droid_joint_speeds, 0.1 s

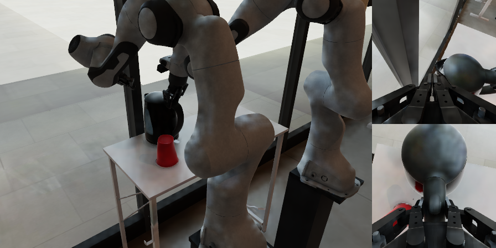R joints 73 10 -41 -128 2 150 -25, 518 61 204, 27 5 -96, 21 -98 0, 31. L joints -1 21 7 -103 -57 118 57, 671 168 259, 19 -69 -70, -92 -37 13, 1. Camera -414 709 739, 69 -53 -49, -61 -79 0

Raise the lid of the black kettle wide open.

[0.00, 0.00, 0.00, 0.00, 0.00, 0.00, 0.00, 1.00, -0.06, 0.04, -0.06, -0.04, -0.05, 0.13, 0.02, 1.00]
